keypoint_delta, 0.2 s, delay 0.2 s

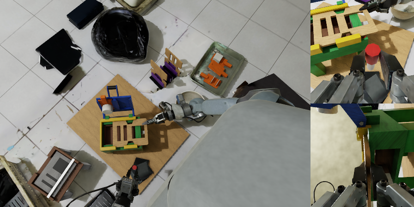R -57 1032 233, -95 0 -32, 0 100 0, 6. L -89 942 19, 19 58 79, 97 0 -24, 19. Camera 1200, 0 95 31, 100 0 0

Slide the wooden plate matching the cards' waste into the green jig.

R499500500501487500501513500 L500500500482500504519500495
